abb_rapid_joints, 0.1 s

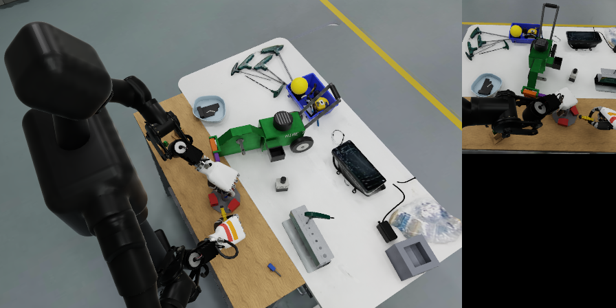R joints -8 -35 40 102 -104 -24 -19, 289 -174 69, 18 81 -56, 98 -21 1, 11, tips -40 132 183, -45 168 202, -47 126 145, -65 132 133, -87 137 128. L joints -48 -3 -1 -71 124 -9 23, 333 -89 57, -11 -26 -96, 61 -78 14, 24, tips 36 108 196, 39 168 208, 41 119 149, 61 124 139, 84 127 136. Camera 92 -569 1270, 24 44 -86, 87 -49 0
T_ROB_R: MoveAbsJ [-7.6,-34.8,40.2,102.5,-104.4,-24.1,-19.2], vmax, fine, tool0;
T_ROB_R: g_MoveTo 10.6;
T_ROB_R: Set_thumb [-40.1,132.0,182.6];
T_ROB_R: Set_index [-44.5,167.6,201.9];
T_ROB_R: Set_middle [-46.5,125.7,144.9];
T_ROB_R: Set_ring [-65.0,131.6,132.8];
T_ROB_R: Set_little [-87.4,136.8,128.4];
T_ROB_L: MoveAbsJ [-48.2,-2.8,-1.1,-71.5,123.7,-8.6,23.4], vmax, fine, tool0;
T_ROB_L: g_MoveTo 23.8;
T_ROB_L: Set_thumb [36.0,108.1,196.4];
T_ROB_L: Set_index [38.7,167.7,208.1];
T_ROB_L: Set_middle [41.2,119.0,149.1];
T_ROB_L: Set_ring [61.3,123.9,139.2];
T_ROB_L: Set_little [84.2,126.7,136.2];

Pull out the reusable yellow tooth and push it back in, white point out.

T_ROB_R: MoveAbsJ [-7.9,-29.9,36.9,100.4,-111.6,-25.0,-25.6], vmax, fine, tool0;
T_ROB_R: g_MoveTo 0.0;
T_ROB_R: Set_thumb [-40.1,131.8,182.7];
T_ROB_R: Set_index [-44.5,167.8,201.9];
T_ROB_L: g_MoveTo 0.0;
T_ROB_L: Set_index [38.7,167.5,208.0];
